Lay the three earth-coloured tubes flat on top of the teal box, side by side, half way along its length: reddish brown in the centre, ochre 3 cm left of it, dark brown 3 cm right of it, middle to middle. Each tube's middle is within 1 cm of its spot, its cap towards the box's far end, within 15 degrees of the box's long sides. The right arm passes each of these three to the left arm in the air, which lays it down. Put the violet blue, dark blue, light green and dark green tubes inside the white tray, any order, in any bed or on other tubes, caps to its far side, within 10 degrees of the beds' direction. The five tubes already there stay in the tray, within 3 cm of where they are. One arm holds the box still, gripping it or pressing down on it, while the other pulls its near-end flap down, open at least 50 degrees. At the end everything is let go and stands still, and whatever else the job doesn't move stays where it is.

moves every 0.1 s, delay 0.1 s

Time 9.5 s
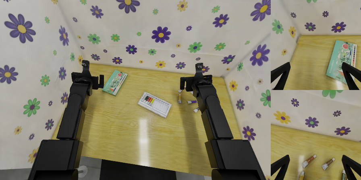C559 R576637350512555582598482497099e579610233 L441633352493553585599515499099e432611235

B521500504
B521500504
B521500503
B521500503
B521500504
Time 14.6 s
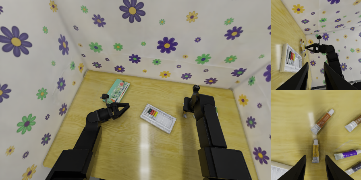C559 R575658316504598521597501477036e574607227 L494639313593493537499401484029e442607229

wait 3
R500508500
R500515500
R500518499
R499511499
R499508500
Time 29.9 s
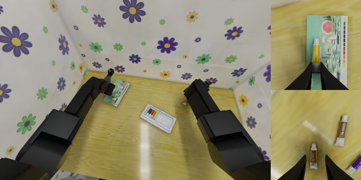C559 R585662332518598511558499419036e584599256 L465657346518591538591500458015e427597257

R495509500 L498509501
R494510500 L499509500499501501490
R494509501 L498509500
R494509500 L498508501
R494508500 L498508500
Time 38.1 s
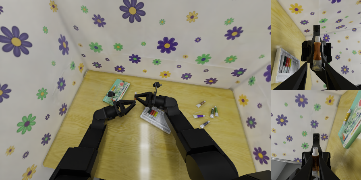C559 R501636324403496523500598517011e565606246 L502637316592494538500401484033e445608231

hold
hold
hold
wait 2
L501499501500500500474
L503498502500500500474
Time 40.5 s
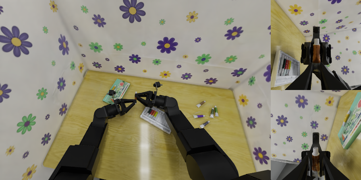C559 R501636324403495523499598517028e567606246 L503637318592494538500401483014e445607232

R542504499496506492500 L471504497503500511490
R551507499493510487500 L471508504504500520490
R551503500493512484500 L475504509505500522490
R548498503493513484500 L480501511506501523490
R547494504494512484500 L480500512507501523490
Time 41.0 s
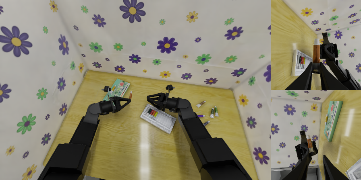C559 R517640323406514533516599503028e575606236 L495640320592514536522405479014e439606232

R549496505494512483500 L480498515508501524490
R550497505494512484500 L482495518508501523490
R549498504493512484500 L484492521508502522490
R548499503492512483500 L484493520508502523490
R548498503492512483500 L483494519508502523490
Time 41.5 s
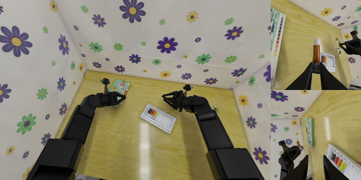C559 R541643326426549546543587477028e584605227 L487644327577551537562428470014e433605235

R548497503493512484500 L484494518508502523490
R549498504492512484500 L483495519508502523490
R549500503492512483500 L485493519508503522490
R548498506492512483500 L484495519507502523490
R547498506492512484500 L484495519507502523490
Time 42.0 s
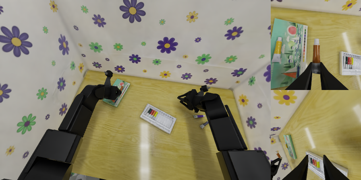C559 R562647325452574547558567453028e589603226 L480645335554574541583460462014e430603241

R546495511493511484500 L485496518507502523490
R545496509492511483500 L485499517505502522490
R545499507491511483500 L486501516503502520490
R545501506491511484500 L489508510498502513490
R547504505490512484500 L492517503493501506490
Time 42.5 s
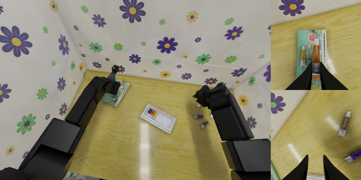C559 R586647327491592539560536429028e595600235 L474645345521586547590501457014e430600251

R545507503488511484500 L493520499492499502490
R542509504488510486500 L495517499493499501490
R528513503489506491500 L497510499495500500490
R516518499489503496500 L500506500497500500490
R509517497490502498500 L500503500
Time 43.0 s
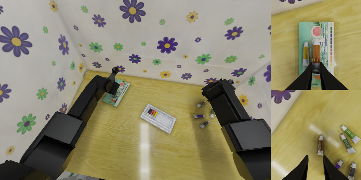C559 R602652329515597521554510416028e599596248 L471652345517591538590501457014e430599255

R507514498492501498500
R505507500496501499500
R503504500497501499500
R502502500
R502500502
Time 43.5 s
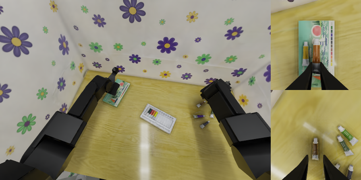C559 R604657328516598512553501415028e599594252 L471653345517591538590501457014e430599256

R502499502
R502499502
R502499501
hold
hold
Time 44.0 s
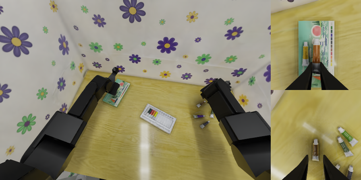C559 R605657328517598511553500415028e599594253 L471653345517591538590501457014e430599256

hold
R501509500500500500509 L500508499
R501516501500500500509 L500514499
R499519499499502502505 L499517497
R493513499500502503500 L499511498
R494510500 L498508499
R495510501 L500507500
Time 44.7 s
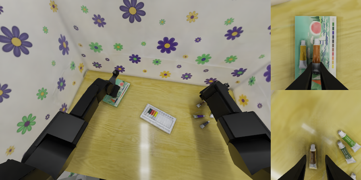C559 R607662328519598511552499415036e597595254 L471658344518591537591500458014e431599256

R495512499 L499508499
R494510501 L499508498
R494509502 L499508499
R495508502 L499508499
R494509500 L500507499
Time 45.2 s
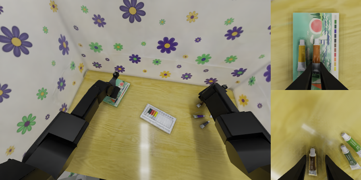C559 R607666328519598511552499415036e595595254 L471661344518591537591500458014e431599257

R494506500 L499504499
R494503501
R494501502
R494501502
R494501502
R494501502
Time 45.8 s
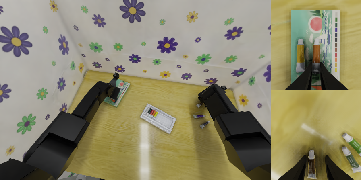C559 R607668328519598510552499415036e595595255 L471663344517591537591500458014e431599257

R495501502
R497500501
R498500500
hold
hold
R498500500500500500471 L499500500500500500514
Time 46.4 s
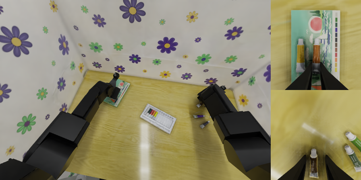C559 R606668328518598511552500414036e594596255 L471663344517591537591500458014e431599257

R499500500500500500471 L499500500500500500512
R499500500500500500484 L500500500500500500510
R502500499
R502500499
hold
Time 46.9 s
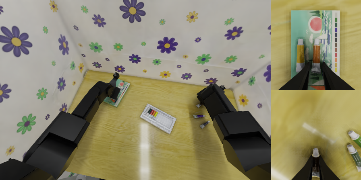C559 R605668329517598511552501415011e594596255 L471663344517591537591500458024e431599257

R502500499 L500486500
L500472499500500499500
R500486499 L506467497501499490500
R499472499500500501490 L506476490500497483500
R487468506507494504490 L499489482497496480500
R481473504511491507491 L500501471494496478500
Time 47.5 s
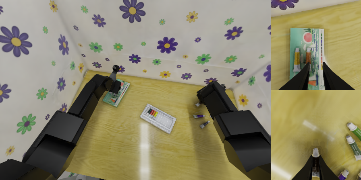C559 R602662329513599511551503414011e595596254 L477649345533587538589484458024e431599255

R466485496511489513491 L501508466493496479500
R458487496512488515491 L503506468493496478500
R456485498513489516491 L503503470494496477500
R451486499514489517491 L503504470494496478500
R448488498513489517491 L503508468492496478500
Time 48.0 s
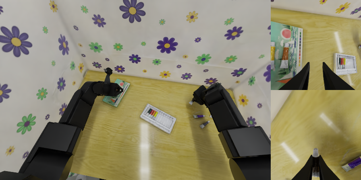C559 R587655329489595528562529427011e596599242 L482644338563569534577449462024e430602247

R449489496512489517491 L504510467491496477500
R453488497513489516491 L505511467491496478500
R454489497513490516491 L510510467491496477500
R453490496512490517491 L511509466491496476500
R453491495511489517491 L509509467491496477500
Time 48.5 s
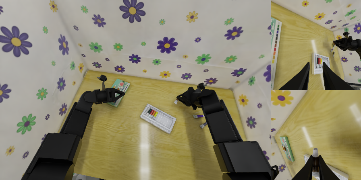C559 R558648329450575544559566455011e588603232 L487639329587536534546417469024e432604238

R454493495510489516491 L509510467491497477500
R455496494510490516491e479506495 L509509468491497477500
R453499492509490517491e477506498 L508511471491497481500
R451500491508490518491 L507512473492497484500
R454500492508489516491 L504511477493497488500
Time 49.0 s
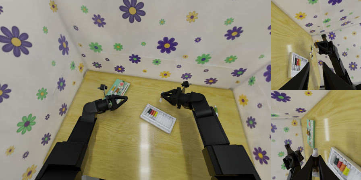C559 R537641329424547546544588483011e581605230 L491635321594505535514404476024e438606234

R453499494509488516491 L503513479493498492500
R450498496509488517491 L500511481495499494500
R449495500509488516491 L500511483495499496500
R457498499507490513491 L499511486495498498500
R465501498505492511491 L499510486496498499500
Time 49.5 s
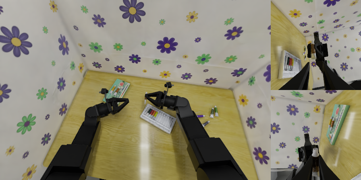C559 R514637325407512534516598509011e572607236 L493635318593493536501402479024e440607232

R475502498503494508491 L499510485497499499500
R480502499501496505491 L499510486497499499500
R486500499501497503491 L500507490497499499500
R489499499501497503491 L500503495
R493499501 L499501498e495499500
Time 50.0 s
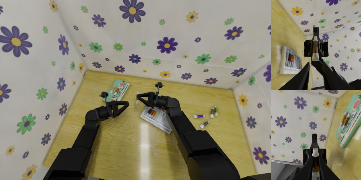C559 R503636324403497526501599517011e566606244 L493638315593493537500402482024e441607230

R495500502 Le495499501
R495499500 L501502497
R495498500 L498501499
R495498500 L498501500
R495498500 L498501500
R496498500 L498501499
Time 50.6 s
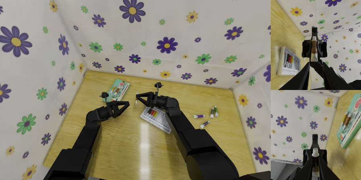C559 R502636324403496525500599517011e566606246 L494637315592492538499402483024e441607229

hold
hold
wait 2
L510500503500500500510
L520500507500500501510
L525498508500501500505
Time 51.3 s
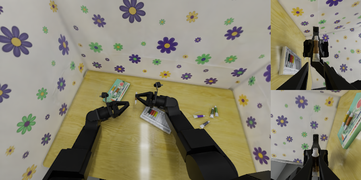C559 R502636324403496524500598517011e565606246 L494638315592494538501401483031e441607230

L525493510
L521492511
L516493511
L512492512
L511491513
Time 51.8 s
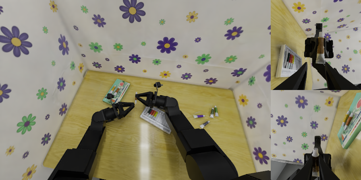C559 R502636324403496524500598517011e565606246 L500640314592495538501401485033e444607230

L509489513503500499500
L508489513503500499500
L508488514503500499500
L508488513503500499500
L508487513503501498500
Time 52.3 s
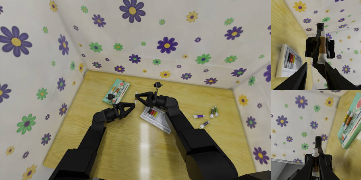C559 R502636324403496524500598517011e565606246 L501641314592496538502401486033e444608230

L507488513503501498500
R500502499 L506489511503500499500
R500503497 L506491509
R500503496 L506491508
R500504496 L506492508
R500502497 L506492508
R500503497 L505492508
R499502497 L508485515503500498500
R499502497 L511478522503500498500
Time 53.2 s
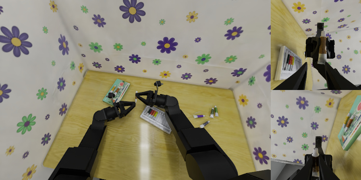C559 R502635326403495525500598518011e565606247 L502640315593496538502401485033e445607231

R499502496 L511480520504500498500
R497503494 L509482515505500498500
R495506490 L507486512503500498500
R495507490 L507487511503500498500
R495507490 L507487511503500499500
R495507490 L507487511503500499500
R495507490 L507486511504500499500
R495507490 L507486511504500499500
R495507490 L510479518505500498500
R495507490 L513472526506501498500
R495507490498498499491 L513473525506501498500
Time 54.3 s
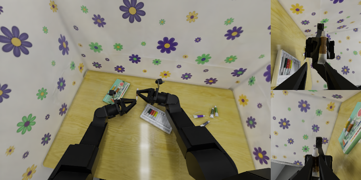C559 R503633328404494527500598520011e566606248 L503638318593495537501401485033e445607233

R494510486497497499491 L511475521506500498500
R492513482497496499491 L510479516505500498500
R491514481497496499491 L509480515505500498500
R491514481496496499491 L509479515505500498500
R491515481496496499491 L509480515505500498500
R491514481496496499491 L509480515505500498500
R491514481496496499491 L509480515505500498500
R491514481497496499491 L512473522506501498500
R491514481497496499491 L516466529508502498500
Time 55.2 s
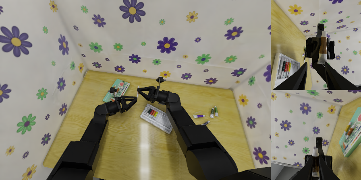C559 R504631331404493529500598522011e566605249 L503637320593495536501401484033e445607235

R491515480496496499491 L515466528508501498500
R488516478495495499491 L513468525508500497500
R487519474495494499491 L511471521507499497500
R486519474495494499491 L511471521507499497500
R487519474494494499491 L511471521507499497500
R486519474494494499491 L511471521507499497500
R487519474495494499491 L511471521507499497500
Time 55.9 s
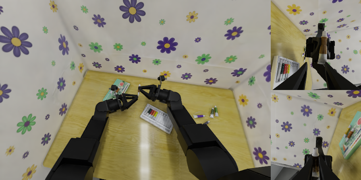C559 R505630333405493530500597523011e566605249 L505635322594496533502401484033e446607238

R486519474495494499491 L511471521507499497500
R486519474495494499491 L514464528509500497500
R486519474495494499491 L518456535511500496500
R486520473495494498491 L517457534511500496500
R484522470494493498491 L515461530509499496500
R482526466493493498491 L514465526508499496500
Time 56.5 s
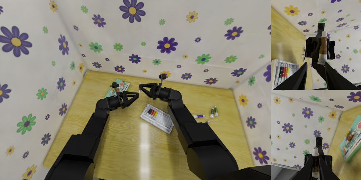C559 R506628335405492531500597525011e567605250 L506634325595496531502402482033e446607240

R482526466493493498491 L513465525508498496500
R482526466493492498491 L513465525508498496500
R482526465493492498491 L512465524508499496500
R482527465493492498491 L512465524508499496500
R482526466493493498491 L512465524508498496500
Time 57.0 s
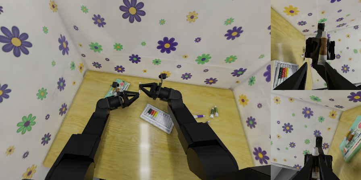C559 R506628335405492531500597524011e567605250 L506633325595496531502402482033e446607241

R482526466493493498491 L511465524508498496500
R482526466494493498491 L511465524509498496500
R482526466494493498491 L511465524509498496500
R482527466493493498491 L511466524508498496500
R483527466493493498491 L511466524508499496500
R482527466493493499491 L510466524508499496500
R482527466493493499491 L510467524508498496500
R482528466492493498491 L510467523507498496500
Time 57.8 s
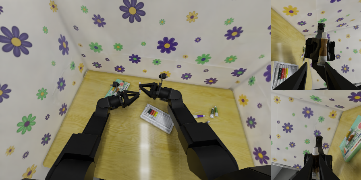C559 R506628335405492531500597525011e567605250 L507633325595496531502402481033e446607241

R483528467492493498491 L510468523507498496500
R483527466493493498491 L510467522508498496500
R483527466493493499491 L506472516508498496500
R483527466493493499491 L502477510508498496500
R483528467492494499491 L499483504506499496500
R493519482494498499491 L500500500500500500500 B500500500
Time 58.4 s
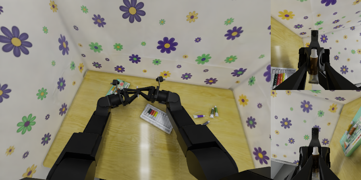C559 R503631329404493526499597523011e566605249 L507630327594492533499402478034e447607242

R494515487495499499491 L500500500
R495515487495499499491
R495513488496499499491 L501498499
R495513488496499499491 L501497499
R495513488496499500491 L500497499
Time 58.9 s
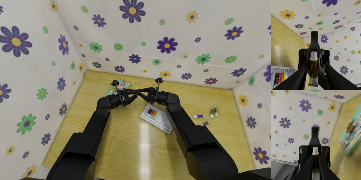C559 R503631329404494526500597522011e566605248 L507631327594492533499402479035e447607242

R495512488496499500491 L500497499
R496513488496499500491 L501497499502501500530
R496512488496499500491 L500497499502501499530
R498508492 L500499500500500500517
R502499501
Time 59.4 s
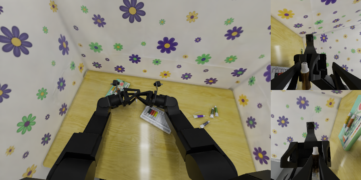C559 R501635325403495525499598518011e565606247 L507630326594492532499403478062e447607242

R502498503
R502498503
R502498503
R502499502 L496503494499499500500
R502499502 L492507489
R502500501 L489509487498498500500
R502501501 L488513484497497500500
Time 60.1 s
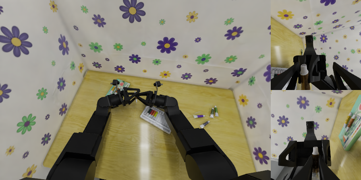C559 R501635325403495524499598519011e565606246 L507630327594491533499403477064e447607241

R502501501 L489514482497498500500
R503501502 L491513484497499500500
R502501501 L490514486496499501500
L489515485496498501500
L488516484496498501500
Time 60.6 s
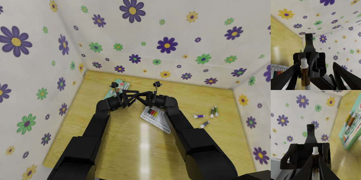C559 R501635325403495524499598519011e565606246 L506630324593490535498403478064e447607238

L487517484496498501500e488500487
L486517486496498501500e487499488
L490517485496500503500
L494516486495500502500
L495513487496500501500
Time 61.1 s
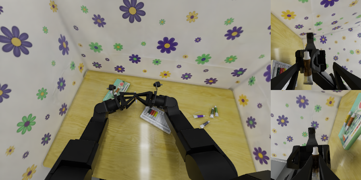C559 R501635325403495524499598518011e565606246 L503632322592490537498403478064e445607236

L495513489496500501500
L495513489496500501500
L495513489496500501500
L495511491497500501500
L496506496
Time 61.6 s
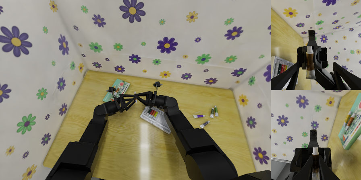C559 R501635325403495524499598518011e565606246 L503633320592491537498402480064e444607235

L499503499
L500502499
L500502499
L500502499
L499502499
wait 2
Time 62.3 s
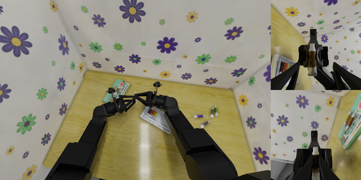C559 R501635325403495524499598518011e565606246 L502634319592492537499402481064e444607234

hold
hold
L502502498500500500478
L504503496500500501478
L505505494500501501490
L507504493
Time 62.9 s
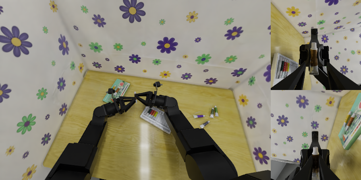C559 R501635325403495524499598518011e565606246 L502635319592492538499402481040e444607234

L506502496
L506501497
L505500499
L505499500
L504499500
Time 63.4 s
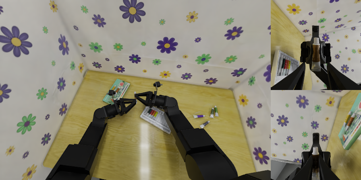C559 R501635325403495524499598518011e565606246 L502637317593493537500402481041e444607233

L504498500
L503499501
L502499501
L502498501
L502498501
L502498501
L502498501
L502498501
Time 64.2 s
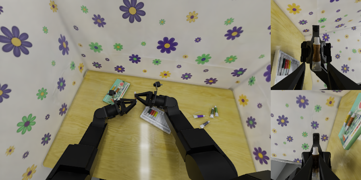C559 R501635325403495524499598518011e565606246 L503637317593493537500402481041e444607233

hold
hold
hold
L500499501500500500466
L501499502500500500466
L501498502500500500480
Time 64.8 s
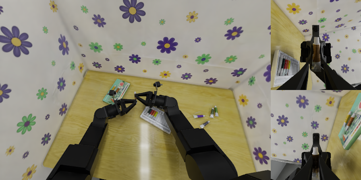C559 R501635325403495524499598518011e565606246 L503637317593493537500402481021e444607233

L501498502500500500494
L501498502500500500494
L501498502500500500494
L501498502
L501498501
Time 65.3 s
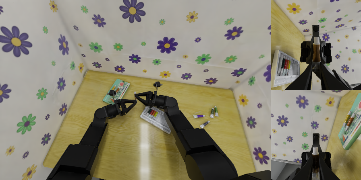C559 R501635325403495524499598518011e565606246 L503637317593493537500402482015e444607233

L500498501
L500498501
L500498501
L500498501
L500498501
L500498501
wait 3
R500500500500500500519
R500500500500500500519
R500500500500500500516
L499502499
